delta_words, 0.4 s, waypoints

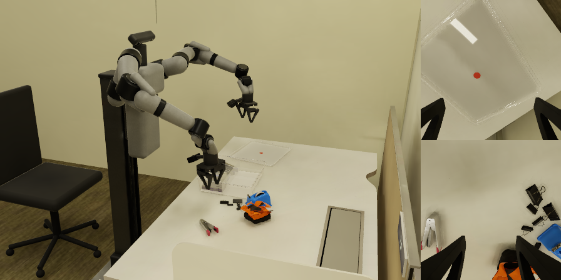R 7 730 1500, 6 100 0, 65 -4 76, 51. L 191 654 2123, 0 100 0, -42 0 91, 89. Camera 850, 0 34 94, 100 0 0

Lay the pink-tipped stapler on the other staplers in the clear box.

R left 21 down 14 near 136 tipnear 4 cw 8 tipright 2 open 1 L right 0
